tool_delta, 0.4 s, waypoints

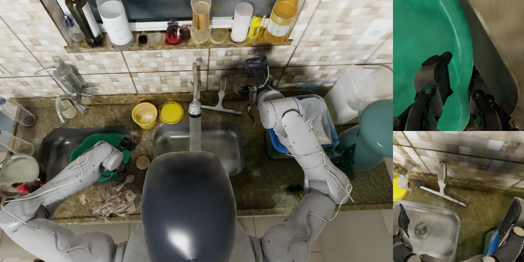R 193 796 533, -18 58 80, 98 1 21, 121. L -348 1166 318, -7 100 7, 84 9 -54, 15. Camera 1247, 0 92 40, 100 0 0

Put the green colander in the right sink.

L500500491500500500485
